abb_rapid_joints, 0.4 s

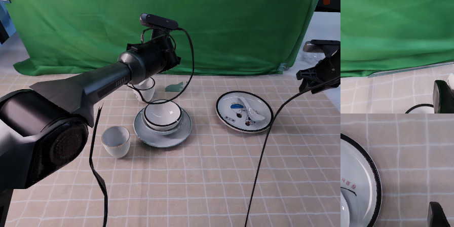R joints -15 124 -109 2 56 -13, 503 -391 121, 33 0 -94, -1 -100 0, 29. L joints -34 129 -114 58 45 -55, 570 79 176, 84 15 -53, 1 -96 -26, 6. Camera 14 31 518, 68 -2 -73, 1 -100 3
T_ROB_R: MoveAbsJ [-14.5,123.7,-109.1,1.6,56.0,-13.1], vmax, fine, tool0;
T_ROB_R: g_MoveTo 29.3;
T_ROB_L: MoveAbsJ [-34.4,128.6,-114.3,57.6,44.9,-55.1], vmax, fine, tool0;
T_ROB_L: g_MoveTo 6.2;

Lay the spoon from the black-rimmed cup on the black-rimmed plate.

T_ROB_R: MoveAbsJ [-14.5,123.6,-109.1,1.6,56.0,-13.1], vmax, fine, tool0;
T_ROB_R: g_MoveTo 29.1;
T_ROB_L: MoveAbsJ [-33.9,127.6,-114.2,56.9,44.5,-54.8], vmax, fine, tool0;
T_ROB_L: g_MoveTo 0.0;
